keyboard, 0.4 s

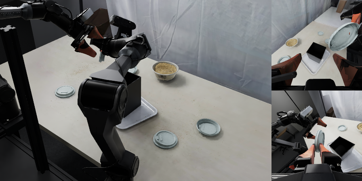R -106 505 971, -52 42 75, 83 45 32, 15. L -149 561 1091, 79 58 -20, -23 -3 -97, 99. Camera 834, 0 57 82, 100 1 0

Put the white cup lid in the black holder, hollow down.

R> d7 f11 w9 k1 q4 l10 x4 L> d11 f29 w38 k3 q7 j8
